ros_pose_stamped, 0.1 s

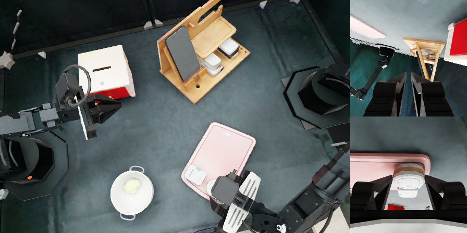R -204 -65 28, 44 44 -78, -72 70 -1, 54. L 66 151 136, 16 -92 -37, 94 25 -21, 8. Camera -181 22 665, 32 -3 -95, -22 -97 -5
right_pose: {position: {x: -0.2040, y: -0.0645, z: 0.0280}, orientation: {x: -0.368, y: 0.870, z: 0.123, w: 0.305}}
right_gripper: {position: 0.0541}
left_pose: {position: {x: 0.0655, y: 0.1511, z: 0.1358}, orientation: {x: 0.457, y: 0.690, z: -0.409, w: 0.384}}
left_gripper: {position: 0.0075}

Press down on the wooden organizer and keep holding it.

right_pose: {position: {x: -0.2041, y: -0.0652, z: 0.0564}, orientation: {x: -0.366, y: 0.871, z: 0.127, w: 0.303}}
right_gripper: {position: 0.0552}
left_pose: {position: {x: 0.0722, y: 0.1200, z: 0.1536}, orientation: {x: 0.447, y: 0.687, z: -0.413, w: 0.398}}
left_gripper: {position: 0.0000}
